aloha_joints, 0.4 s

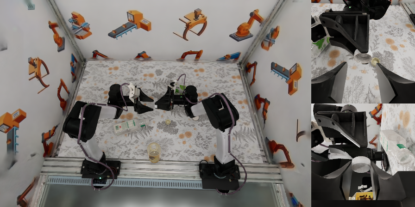R joints 25 122 53 68 -65 92, 316 20 132, 2 100 -2, -4 -2 -100, 32. L joints -16 102 40 53 73 8, 314 52 135, 3 -100 -2, -100 -3 3, 52. Camera -135 6 942, 49 2 -87, 3 -100 -1
[-0.274, 1.786, 0.706, 0.926, 1.280, 0.146, 0.54, 0.431, 2.134, 0.934, 1.181, -1.128, 1.612, 0.33]

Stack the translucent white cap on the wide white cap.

[-0.329, 1.622, 0.706, 0.358, 1.064, 0.576, 0.55, 0.277, 1.793, 0.647, 0.648, -0.936, 1.627, 0.28]
